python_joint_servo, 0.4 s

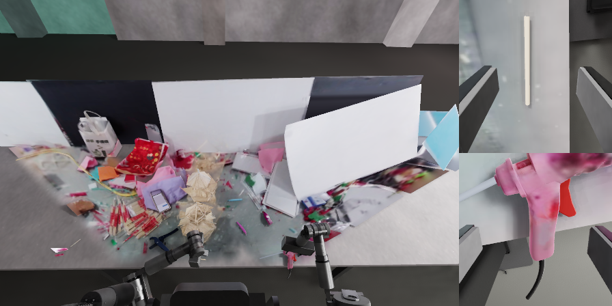R joints 117 -68 -94 -95 26 120 20, 374 -403 93, 1 1 -100, -22 -98 -1, 59. L joints -108 -96 155 -96 -15 109 27, 368 111 74, 0 0 -100, -99 11 0, 44. Camera -44 -30 1373, 67 -2 -74, -2 -100 2
right.servo_j([2.045, -1.179, -1.644, -1.665, 0.460, 2.095, 0.348])
right.gripper.move(0.059)
left.servo_j([-1.892, -1.678, 2.706, -1.682, -0.262, 1.900, 0.469])
left.gripper.move(0.044)

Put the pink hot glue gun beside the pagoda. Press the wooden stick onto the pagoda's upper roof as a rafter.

right.servo_j([1.910, -1.167, -1.655, -1.672, 0.459, 1.968, 0.344])
right.gripper.move(0.052)
left.servo_j([-1.800, -1.647, 2.648, -1.654, -0.175, 1.823, 0.572])
